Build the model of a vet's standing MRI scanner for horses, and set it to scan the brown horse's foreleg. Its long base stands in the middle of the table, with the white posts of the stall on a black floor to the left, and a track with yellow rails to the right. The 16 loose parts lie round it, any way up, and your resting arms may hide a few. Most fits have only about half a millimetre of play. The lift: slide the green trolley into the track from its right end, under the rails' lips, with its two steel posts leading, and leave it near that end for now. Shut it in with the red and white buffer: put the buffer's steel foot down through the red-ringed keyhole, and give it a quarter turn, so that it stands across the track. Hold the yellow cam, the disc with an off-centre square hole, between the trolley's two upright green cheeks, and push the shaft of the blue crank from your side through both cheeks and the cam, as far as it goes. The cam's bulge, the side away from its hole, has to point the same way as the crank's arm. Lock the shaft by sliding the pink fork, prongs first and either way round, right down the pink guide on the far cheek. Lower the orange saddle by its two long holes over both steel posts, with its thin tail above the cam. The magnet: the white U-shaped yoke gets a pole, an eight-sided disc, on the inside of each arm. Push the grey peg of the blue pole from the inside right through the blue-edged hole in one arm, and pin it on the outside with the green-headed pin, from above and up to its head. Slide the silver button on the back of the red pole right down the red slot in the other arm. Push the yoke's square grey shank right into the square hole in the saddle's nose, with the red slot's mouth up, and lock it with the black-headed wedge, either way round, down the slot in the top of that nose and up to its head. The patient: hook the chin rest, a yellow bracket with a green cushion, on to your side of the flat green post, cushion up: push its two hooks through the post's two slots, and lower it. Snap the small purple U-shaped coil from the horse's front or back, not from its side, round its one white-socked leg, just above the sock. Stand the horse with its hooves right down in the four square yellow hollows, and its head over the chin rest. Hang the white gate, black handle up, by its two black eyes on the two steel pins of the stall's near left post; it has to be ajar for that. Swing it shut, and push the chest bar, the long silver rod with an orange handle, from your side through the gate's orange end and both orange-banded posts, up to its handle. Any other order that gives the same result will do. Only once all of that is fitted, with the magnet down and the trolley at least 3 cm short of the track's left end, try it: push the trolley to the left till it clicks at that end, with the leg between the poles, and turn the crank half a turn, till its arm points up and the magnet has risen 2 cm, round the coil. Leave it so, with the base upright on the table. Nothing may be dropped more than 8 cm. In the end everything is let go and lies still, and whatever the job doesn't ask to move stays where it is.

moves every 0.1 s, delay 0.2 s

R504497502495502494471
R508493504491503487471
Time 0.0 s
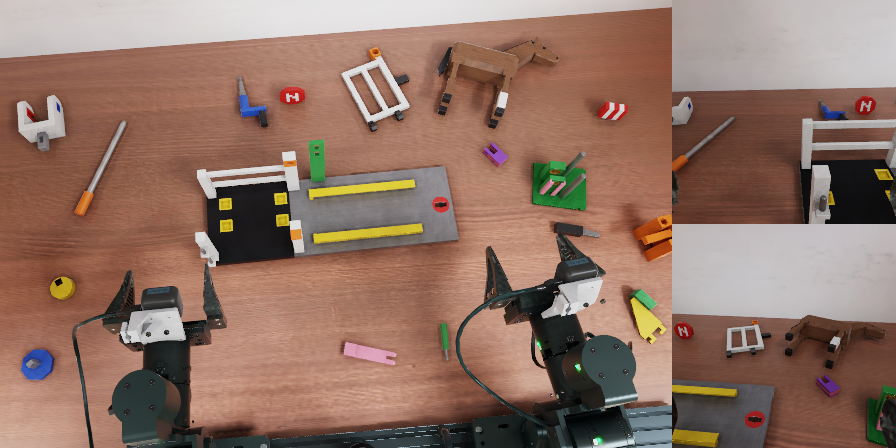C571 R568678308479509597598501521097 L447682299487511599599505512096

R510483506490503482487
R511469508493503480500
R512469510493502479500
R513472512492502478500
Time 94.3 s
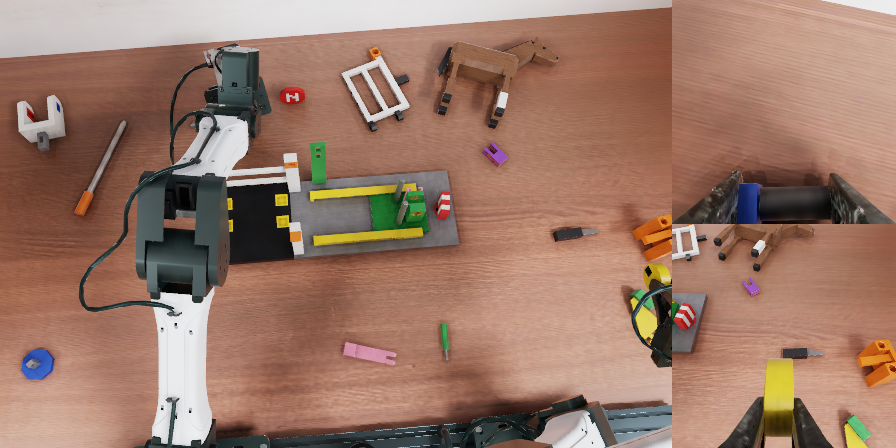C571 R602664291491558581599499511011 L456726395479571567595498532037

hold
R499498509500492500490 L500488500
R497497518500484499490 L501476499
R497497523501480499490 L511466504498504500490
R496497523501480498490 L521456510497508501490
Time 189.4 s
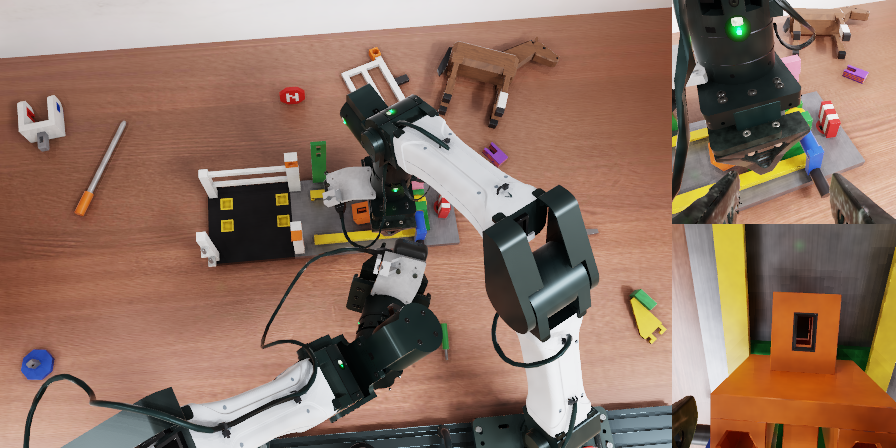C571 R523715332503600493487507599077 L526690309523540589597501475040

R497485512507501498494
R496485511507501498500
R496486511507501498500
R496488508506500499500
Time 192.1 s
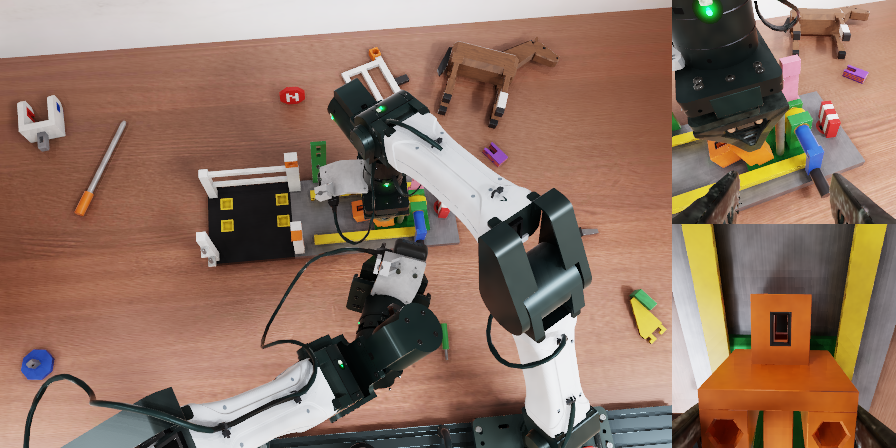C571 R521712335507600500489501599058 L526690309523540589597501475040

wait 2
R500488500500500504490
R499475500499499508490
R500464500499499512490
R501460503499499515490
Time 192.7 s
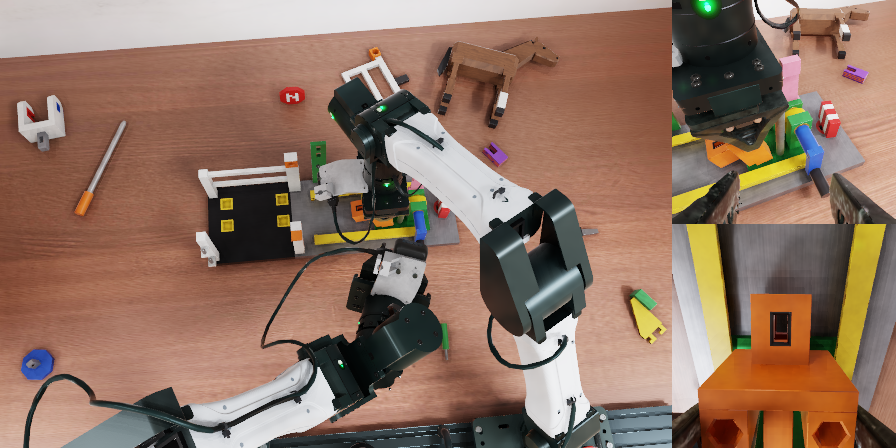C571 R521710335505600499489501599058 L526690309523540589597501475040

R502463501499499516490
R501466500498499516490
R503467498497498514490
R504467499498498513490
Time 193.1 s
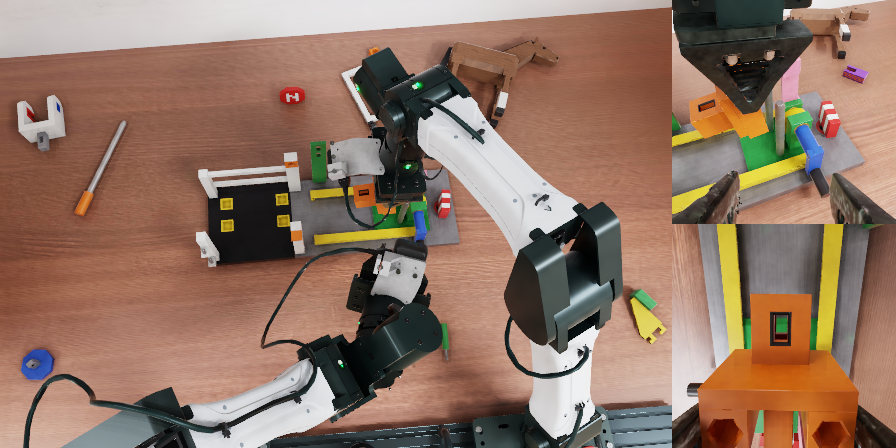C571 R522697336491600499490500599058 L526690309523540589597501475040

R506475500499498510490
R508484501499498507490
R510493501499498504490
R511498501499498502490
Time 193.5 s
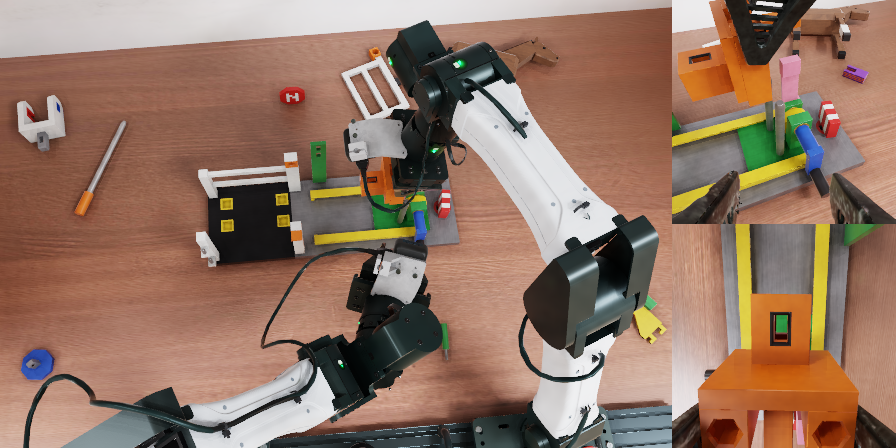C571 R525686336480598498490500599058 L526690309523540589597501475040

R508500500
R506503500
R505506500
R505509500
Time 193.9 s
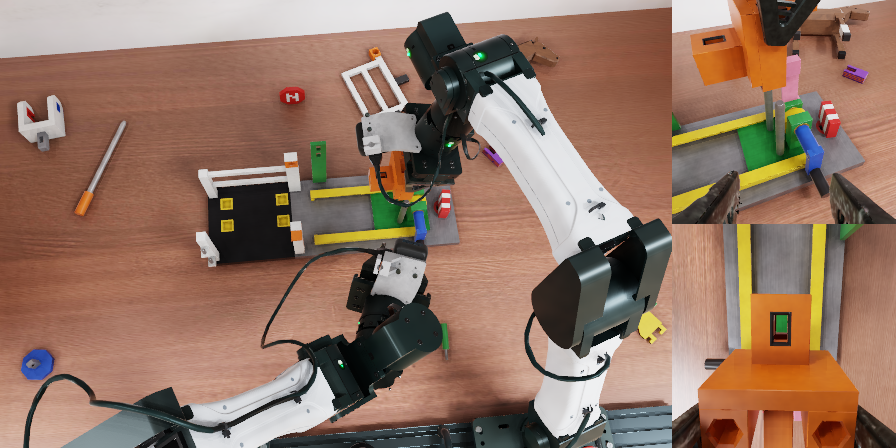C571 R528684336478597498489499599058 L526690309523540589597501475040

R505512498
R503515497
R502516497
R502514497
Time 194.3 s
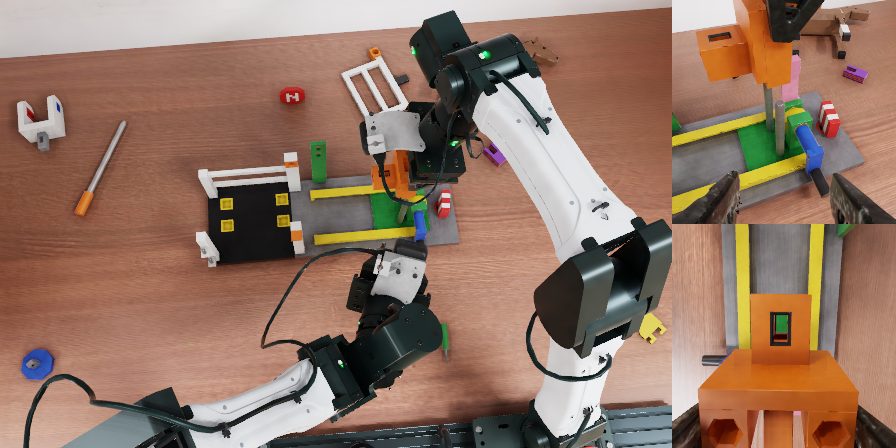C571 R529684337477597499488499599058 L526690309523540589597501475040

R502512497
R502511497
R502511497
R502511497
R501509497
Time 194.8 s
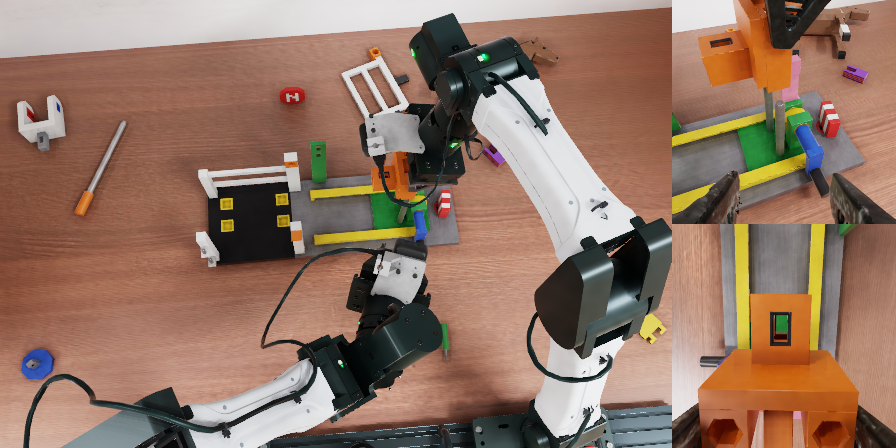C571 R529685337477597498488499599058 L526690309523540589597501475040

R501506499
R500504499
R500503500
R500503500
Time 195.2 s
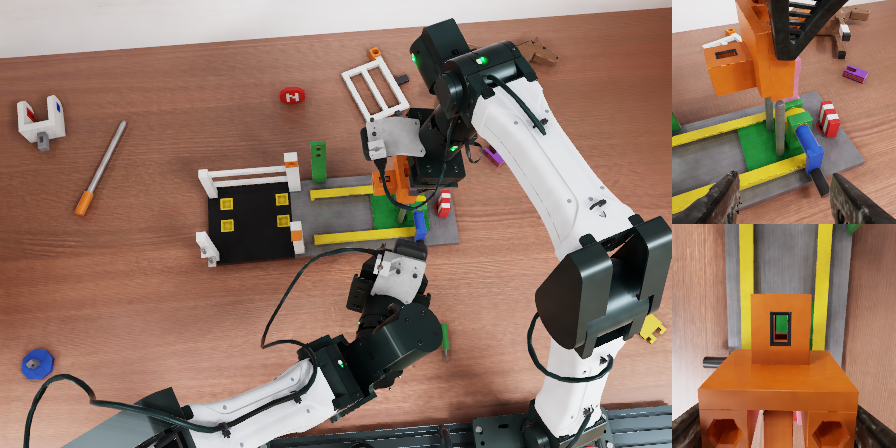C571 R530687336477597497488501599058 L526690309523540589597501475040

R500503500
R500503500
R500502500
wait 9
R501501501500501499490
R502501501
R502503501
R502505501
R502507501
R502509500
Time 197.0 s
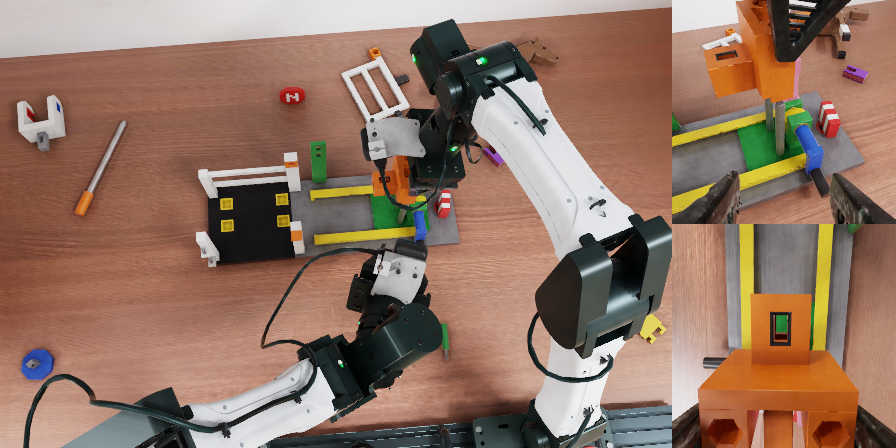C571 R530687336477597497488501599058 L526690309523540589597501475040

R502510499
R503510499499501498490
R503509498
R503508499
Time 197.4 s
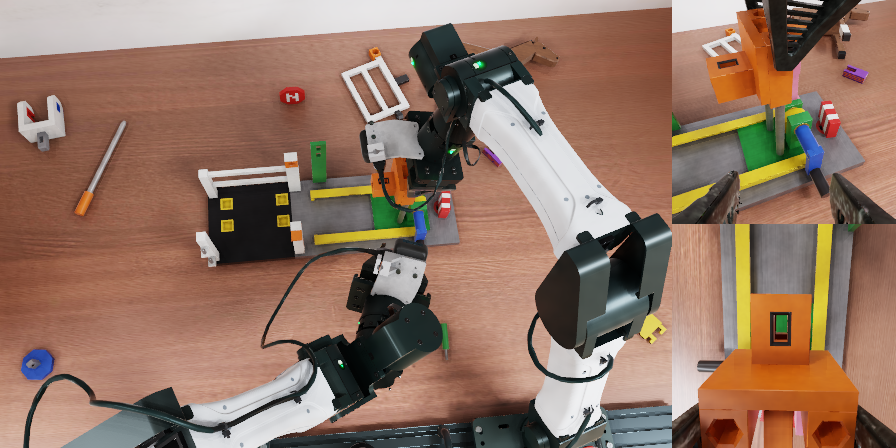C571 R529690336477597497488501599058 L526690309523540589597501475040

R503507499
R502503499
R502502499
R502501499
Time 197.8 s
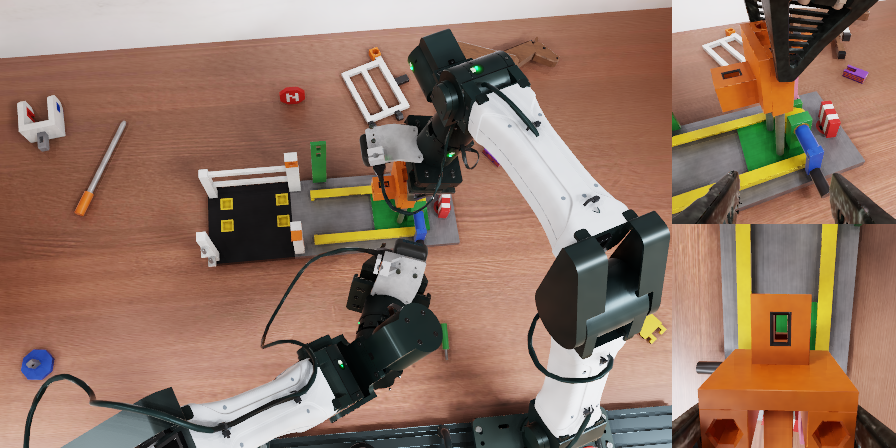C571 R530692336477597496488501599058 L526690309523540589597501475040

R502501499
R502501499
R502501499
R502501499
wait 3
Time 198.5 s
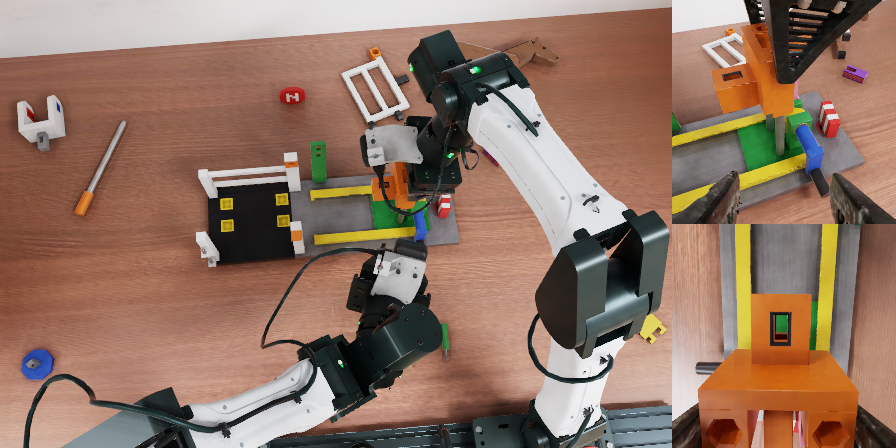C571 R530692336478597496488501599058 L526690309523540589597501475040

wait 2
R500509500
R499519500500500501490
R499524500
R499525500
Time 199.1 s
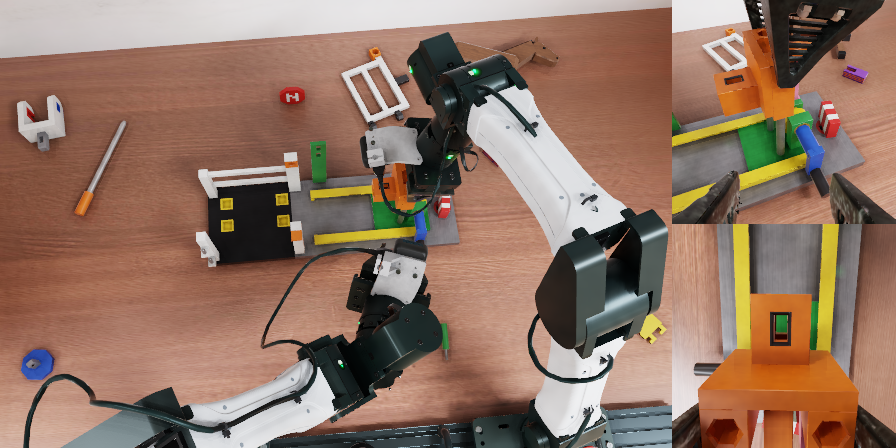C571 R530696336478598496489501599058 L526690309523540589597501475040

R499524500
R498522500
R498518500500500501490
R498517500
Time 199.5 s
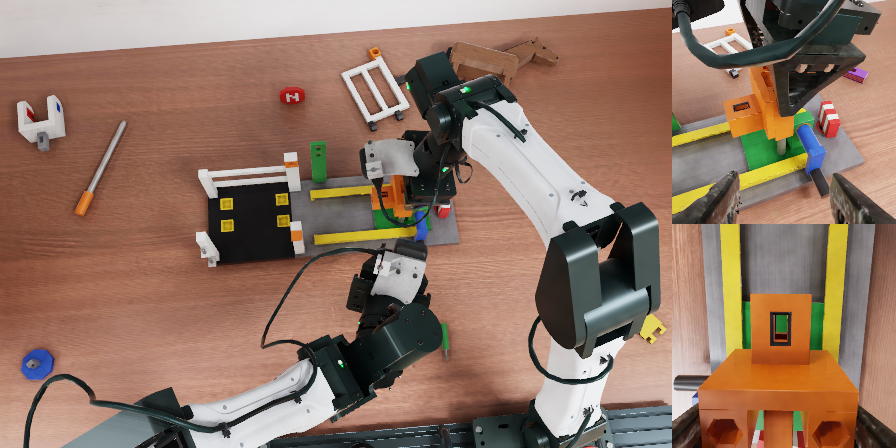C571 R530703336478598497489500599058 L526690309523540589597501475040

R498517500
R498515500
R498515500
R499516500
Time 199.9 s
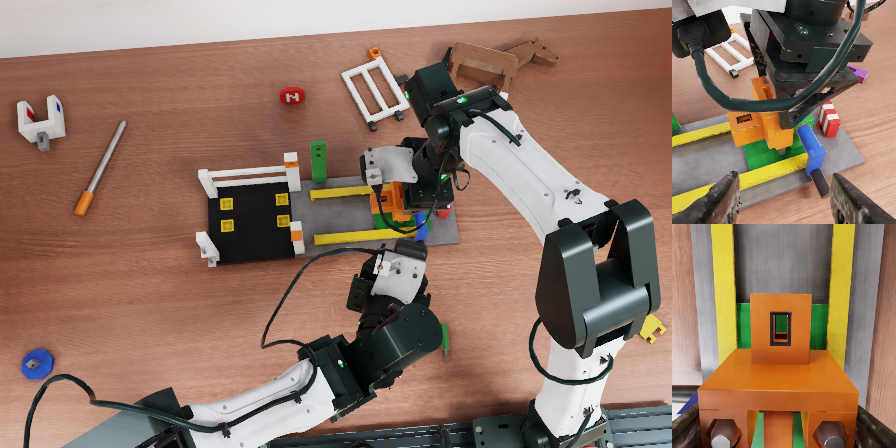C571 R530707336478597498489500599058 L526690309523540589597501475040

R499515500
R499515500
R499517500
R499517500
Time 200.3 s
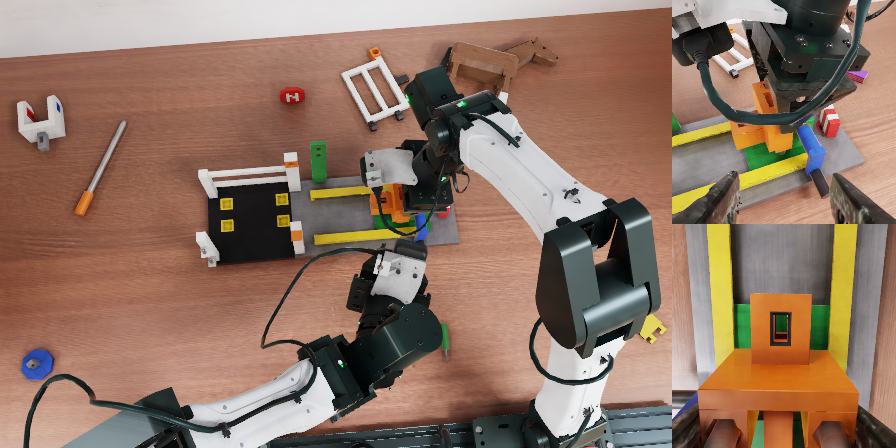C571 R530709336477597498489499599058 L526690309523540589597501475040

R499516500
R499515500
R499515500
R499515501
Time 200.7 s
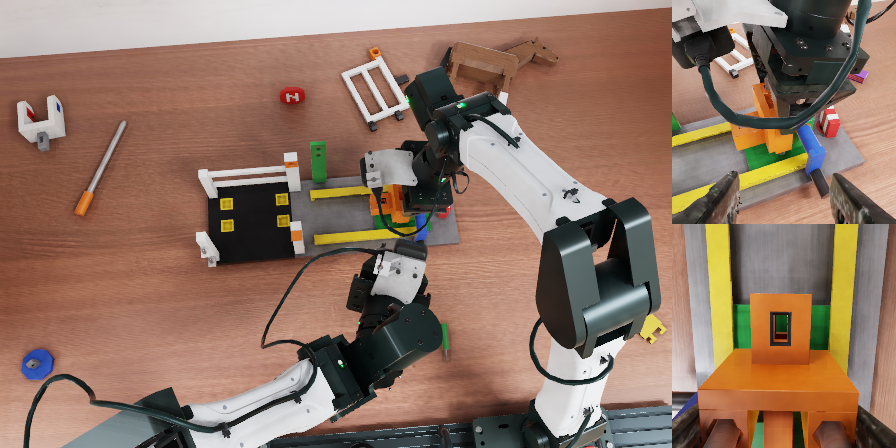C571 R530709336477597498489499599058 L526690309523540589597501475040

R499515500
R499515501
R499515501
R499515501
R499515500
R499515501
R500515501
R500515501
R499515500
R500510501499499501490
R502505501
R503506500498499501490
R503506499496499502490
R503506499496499501490
R501506500496499500490
R499506499496499498490
R497506498497499497490
R496505498499499496490
R496504499500500496490
R496504500502500498490
R496504502503500499490
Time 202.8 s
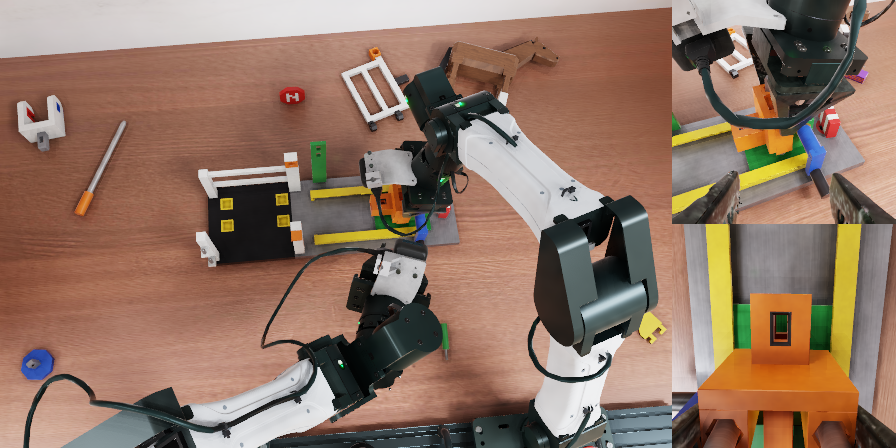C571 R530710336478597498489500599058 L526690309523540589597501475040

R498504500502499500490
R499504501502499501490
R501504501501499502490
R503503502499499503490
